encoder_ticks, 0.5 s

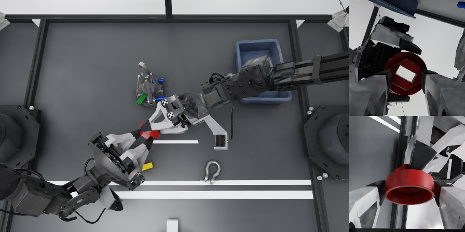R joints -16 20 31 123 46 125, 5 50 145, -40 88 -26, -11 23 97, 50. L joints -31 13 41 94 69 14, -13 62 143, 67 -70 -26, 60 71 -36, 30. Camera -130 -14 704, 29 1 -96, 0 -100 -1
1860,2276,2399,3443,2576,3469,50,1699,2201,2520,3117,2835,2206,30

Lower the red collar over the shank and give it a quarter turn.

1844,2252,2427,3428,2588,3470,57,1699,2200,2520,3116,2835,2209,0
